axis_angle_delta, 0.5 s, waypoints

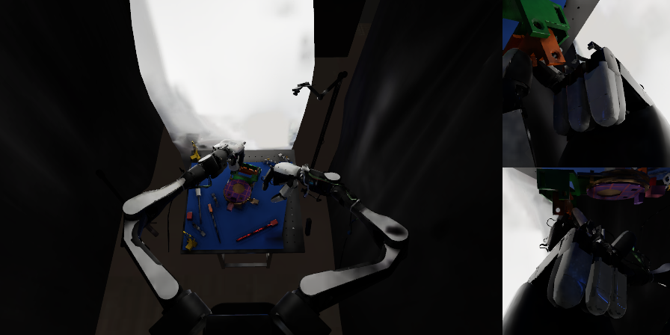R 394 -96 168, -53 83 -19, -85 -52 6, 41, tips 46 107 67, 49 41 73, 27 75 4, 40 74 -11, 54 71 -26. L 543 23 116, -22 -67 -71, 95 -31 -1, 3, tips 32 -89 67, 27 -61 70, 13 -73 13, 26 -76 -3, 41 -77 -15. Camera -139 -24 1206, 53 0 -85, 0 -100 0

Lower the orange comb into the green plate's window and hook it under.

right position: 0.0 0.0 0.0; gripper: 4.7; thumb: 0.0 -0.1 0.0; index: 0.0 0.1 0.0
left position: -0.1 0.0 -1.4; rotation: 0.03 -1.00 -0.05 0.6; gripper: 0.0; thumb: 0.0 0.0 0.0; index: 0.0 0.0 0.0; middle: 0.0 0.0 0.0
